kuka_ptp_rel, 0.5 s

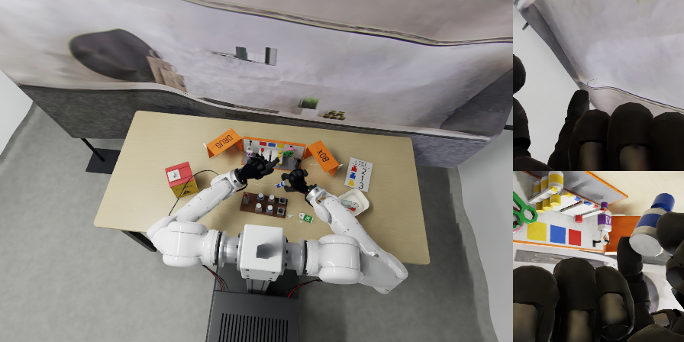R joints -91 -40 56 -107 -52 -9 -14, 393 -77 160, -1 64 -77, -93 -29 -24, 19, tips -36 -147 185, -18 -169 182, -25 -129 97, -21 -133 86, 2 -125 79. L joints 76 -58 -46 -89 88 -1 53, 435 -20 263, 42 -81 -40, 33 -27 91, 47, tips -46 118 203, -24 174 200, -20 121 109, -9 124 99, 0 122 84. Camera -181 10 1372, 46 3 -89, 10 -100 1

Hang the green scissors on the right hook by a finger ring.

R: PTP_REL {A1 -0.46, A2 -8.93, A3 3.50, A4 10.51, A5 16.87, A6 -11.37, A7 -10.90}
R: GRIP(0.0)
L: PTP_REL {A1 0.77, A2 0.71, A3 0.39, A4 -0.89, A5 -3.30, A6 0.13, A7 0.84}
L: GRIP(45.8)
